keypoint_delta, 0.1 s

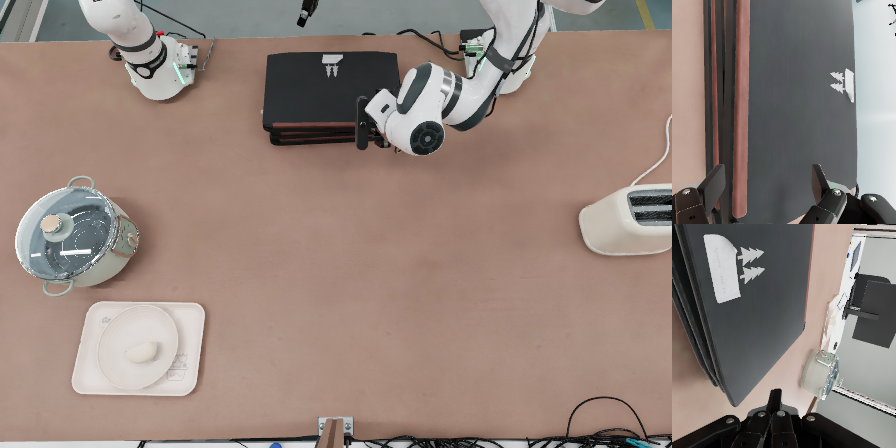R -114 880 932, -44 41 -80, 6 -88 -48, 0. L 90 932 653, -22 71 66, 1 -68 73, 77. Camera 1052, -2 94 34, 100 2 0

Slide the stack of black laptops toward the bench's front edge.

R500500500500500500500500500 L521493500511507497517500502
